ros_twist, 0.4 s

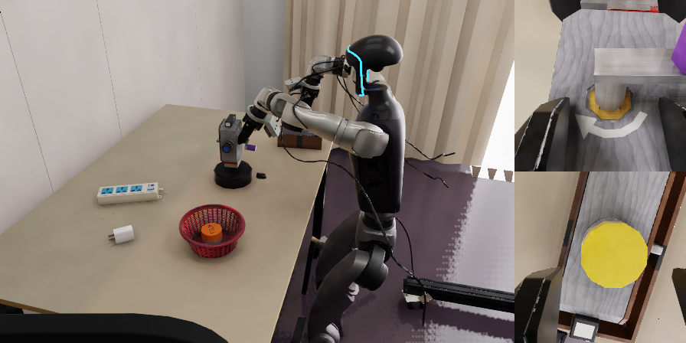R 297 -310 140, 23 12 -97, 45 -89 0, 53. L 402 6 154, 51 3 -86, -17 98 -6, 44. Camera -97 1120 756, 32 -80 -51, -93 -37 0

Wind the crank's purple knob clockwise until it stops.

right_twist: {linear: {x: 0.000, y: 0.000, z: 0.000}, angular: {x: 0.00, y: 0.00, z: 0.00}}
right_gripper: {position: 0.054}
left_twist: {linear: {x: -0.064, y: 0.031, z: 0.116}, angular: {x: -0.27, y: -0.04, z: -0.01}}
left_gripper: {position: 0.044}
